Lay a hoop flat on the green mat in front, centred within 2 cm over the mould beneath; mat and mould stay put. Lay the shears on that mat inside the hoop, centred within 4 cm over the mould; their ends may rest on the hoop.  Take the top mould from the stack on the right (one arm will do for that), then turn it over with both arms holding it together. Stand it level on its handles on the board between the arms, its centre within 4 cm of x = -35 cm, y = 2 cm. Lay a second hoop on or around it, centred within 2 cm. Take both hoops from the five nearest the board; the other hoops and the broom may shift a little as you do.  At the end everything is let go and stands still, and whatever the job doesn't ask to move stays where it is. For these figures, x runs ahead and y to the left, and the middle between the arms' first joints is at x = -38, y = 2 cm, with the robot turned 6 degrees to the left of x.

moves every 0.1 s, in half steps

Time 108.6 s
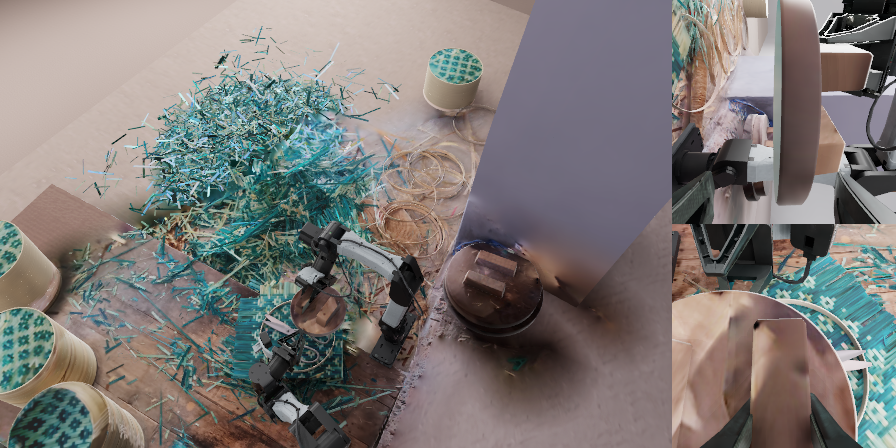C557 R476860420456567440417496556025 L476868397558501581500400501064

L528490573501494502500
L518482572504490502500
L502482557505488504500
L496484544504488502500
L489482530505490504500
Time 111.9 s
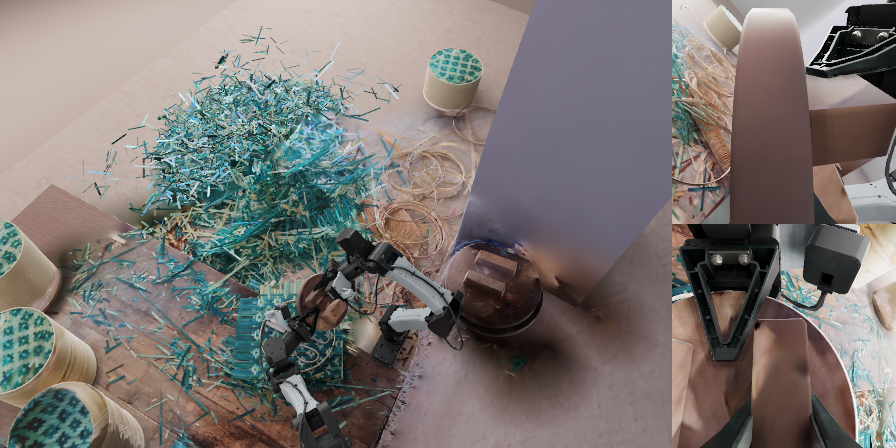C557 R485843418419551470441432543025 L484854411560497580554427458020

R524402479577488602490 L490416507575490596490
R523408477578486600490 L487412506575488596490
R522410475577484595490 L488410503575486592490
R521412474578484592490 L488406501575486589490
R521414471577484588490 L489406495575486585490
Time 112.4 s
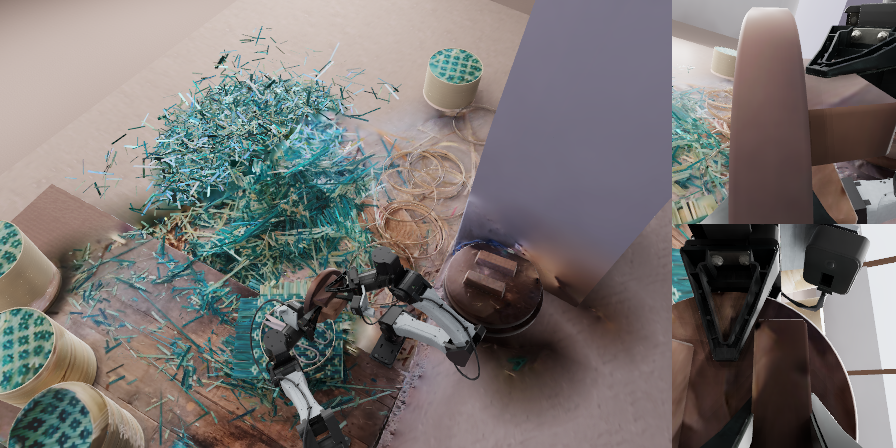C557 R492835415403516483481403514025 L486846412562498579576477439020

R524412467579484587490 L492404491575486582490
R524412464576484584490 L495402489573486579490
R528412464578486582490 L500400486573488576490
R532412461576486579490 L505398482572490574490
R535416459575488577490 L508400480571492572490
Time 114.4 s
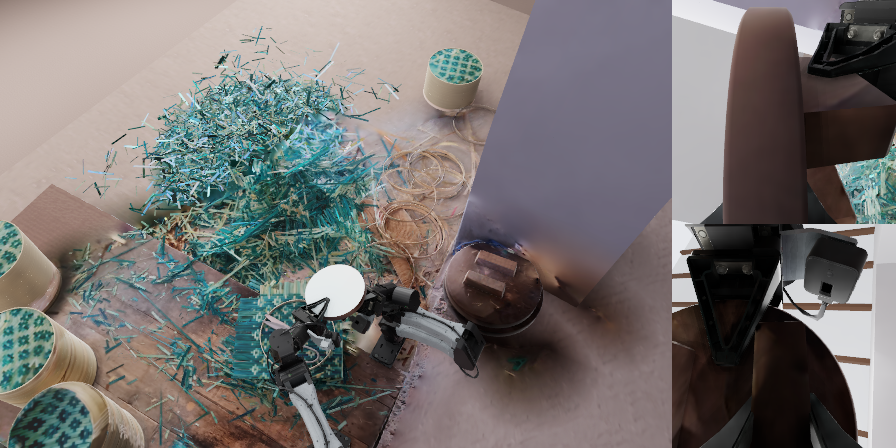C557 R507822399437441450573475436025 L494819401565498576519597486020

R539476479517506539490 L531470481522508526490
R535476484514504534490 L524474486518506519490
R533478487510504529490 L522476490515506514490
R531478489508504526490 L522478493513506513490
R529478490507504524490 L520478494512506511490
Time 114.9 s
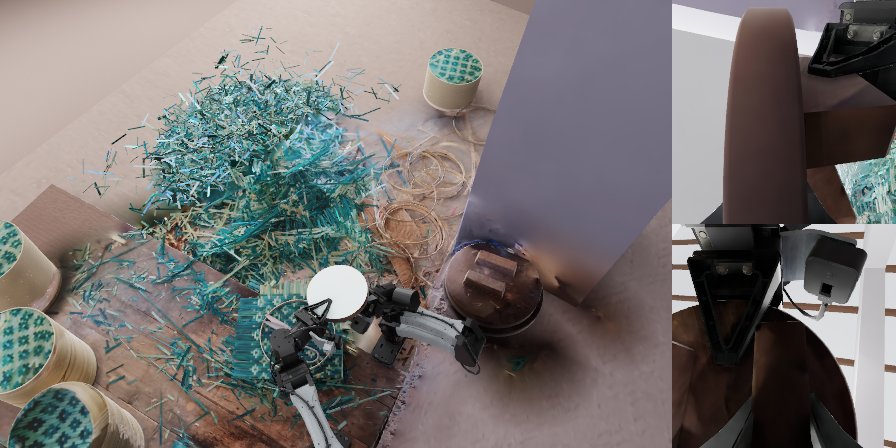C557 R508822398439440448574482435025 L496818400565499576514598490020

R529478490507504524490 L520478494512506511490
R529478490507502524490 L519480492511506509490
R528478491507502524490 L517480493511506509490
R529478490507502524490 L517480493511504509490
R529478490506502523490 L518480495511504509490
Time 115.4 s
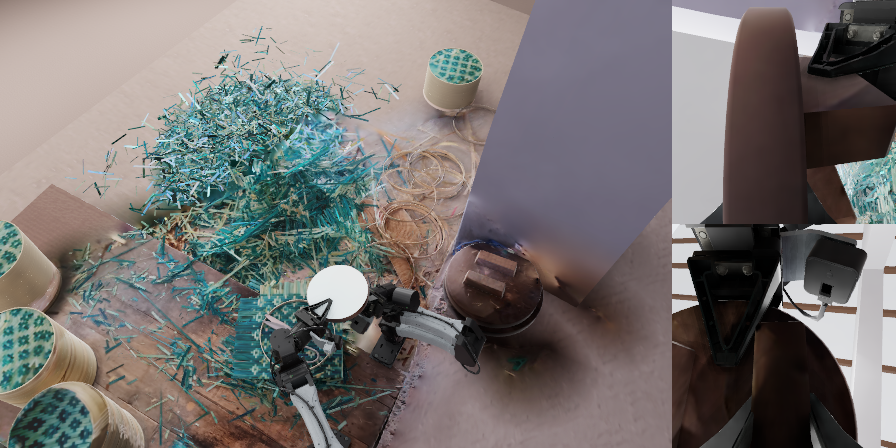C557 R508822398440440448574483435025 L496818400566499575513599490020

R529478490506502523490 L518480495510506508490
R528478491506502523490 L518480495510506508490
R529478490506502523490 L518480495510506508490
R529478490506502523490 L518480495510506508490
R529478490506502523490 L518480495510506508490
R529478490506502523490 L518480495510506508490
R528478491506502523534 L518480495510506508490
R529478490506502523534 L518480495510506508490
R529476492504504524528 L517478493511504509490
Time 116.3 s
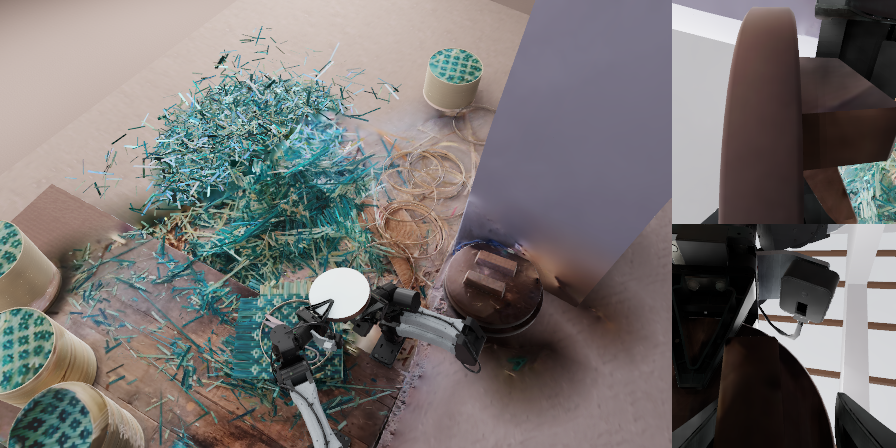C557 R509824394442445440577487438057 L497822402568502574516597483019

R520468515491512523500 L510454483523500513490
R518464519488512525500 L509444482529500514490
R516464520487512523500 L508446483526498514490
R513466523486512522500 L504450485525498512490
R506468534479516515500 L494454485521492510490
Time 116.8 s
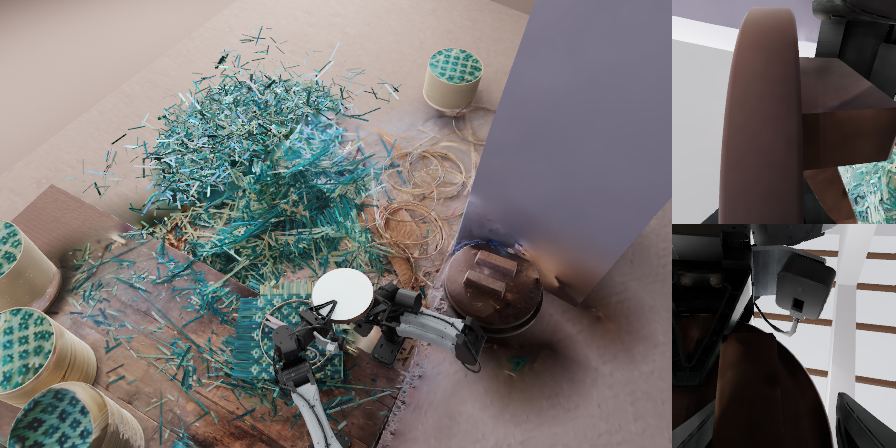C557 R512822393446442439577494437058 L499820400568501573512599488019

R500470543472516509500 L485460486516486506490
R495472567456520503500 L468466478510472500490
R492474588443522498500 L453472474506458498490
R488478614421522491500 L443484469503444493490
R483486635405518485500 L432504471498432489490
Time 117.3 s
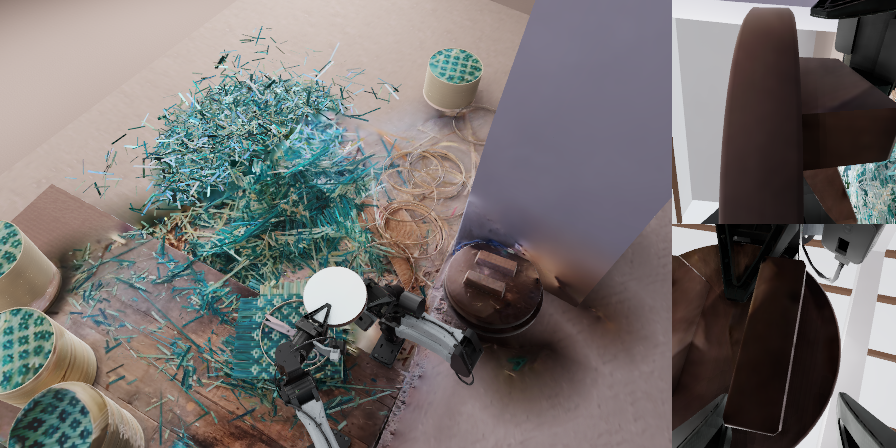C557 R515816401444429458569488428058 L494811393552495585508600501019

R471504653389508479500 L431534484491428487490
R457520672375500474500 L428554498485428486490
R446544684366490470500 L438570508482434491490
R443562686360486472500 L449576511481440496490
R442582685353482477500 L471578510479450502490
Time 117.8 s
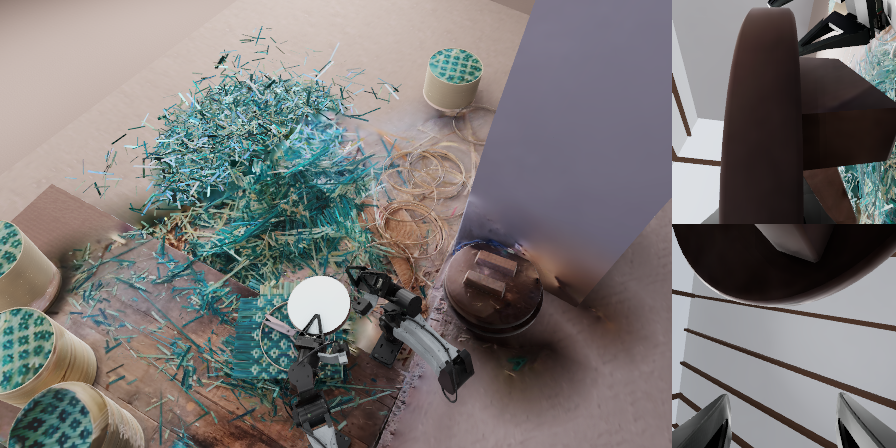C557 R510817425433425504564441450058 L487819389517501599511599497019

R441598683350480479500 L486572505483458507490
R441616683342484482500 L502566503483466507490
R446632680340488486500 L513560501485472506490
R455644664337494492500 L523558501483474500490
R461654652337502495500 L528558502482476495490
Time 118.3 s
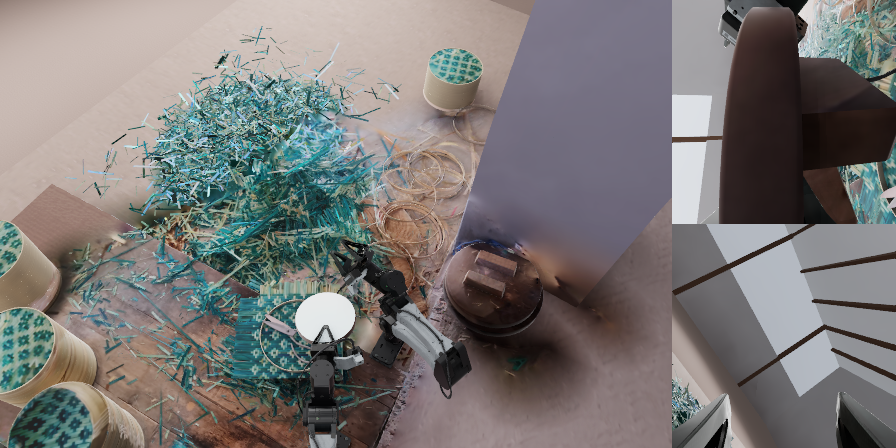C557 R498834455422459547556420522058 L494836388504522597507597477019

R474660639339514498490 L534562501479474487490
R484666625340524500490 L539566500476470480490
R498672610344536502488 L545576498474466476490
R509676595349548502493 L551586497471462476490
R524676578356560501490 L553590486475456481490
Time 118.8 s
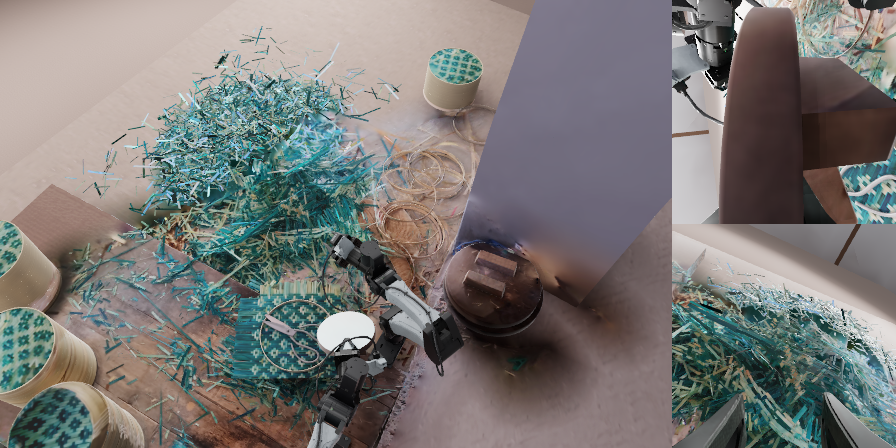C557 R492861477429518568560465572041 L509853385500545589513589455019

R534674564364570499493 L553590478478452486490
R547668548375578494490 L549586469487450495490
R557662534384582490494 L542580462497448502490
R563646518399586484493 L530566455508450509490
R568640507408586478500 L521556452518454516490
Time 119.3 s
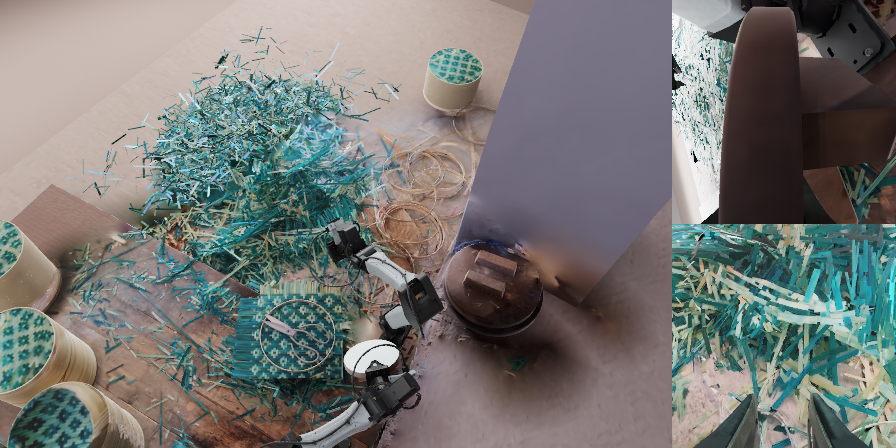C557 R495890488460571558586507551028 L529876375491562578519578440019

R569630494420584472500 L502544450526458521490
R571620488427582467500 L489538449532462526490
R571610476438578462500 L473528450539468532490
R572600470444574461500 L463520453542472537490
R569586463455564458500 L452504462544478540490
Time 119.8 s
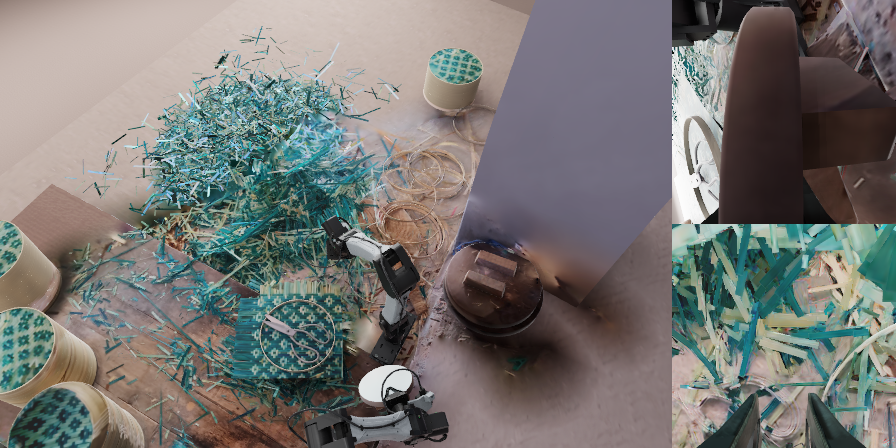C557 R502910489494594535600503508027 L540892360480563575529577443019

R563574457461556457500 L445488472546482543490
R557558456469544461500 L438472484546488546490
R554546458474538462500 L434460492544494550490
R550534463480528467500 L432450503540500555490
R545524467484522470500 L432444510537504557490
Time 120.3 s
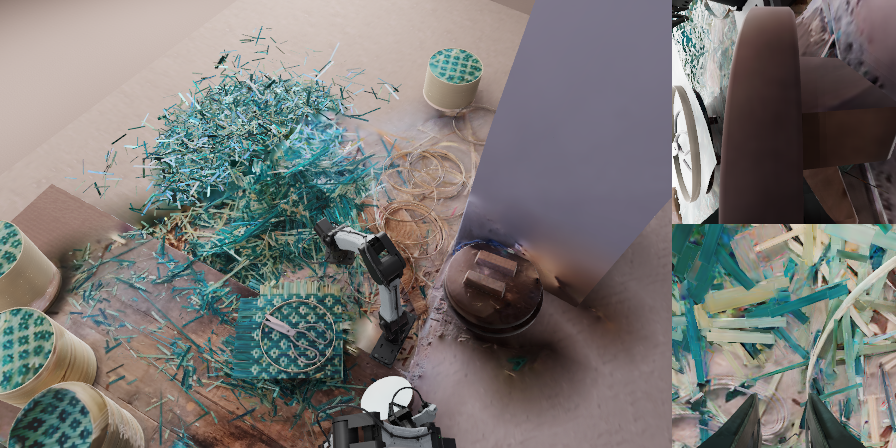C557 R505920486513597521599489488027 L541898352472558576539580453019

R543516471487516477500 L432442517532506561490
R540510473489512481500 L431442520530510562490
R537508477490510482500 L431442520527512564490
R537508477490508482500 L434442521527514564490
R536508478490508482500 L434442521525514565490
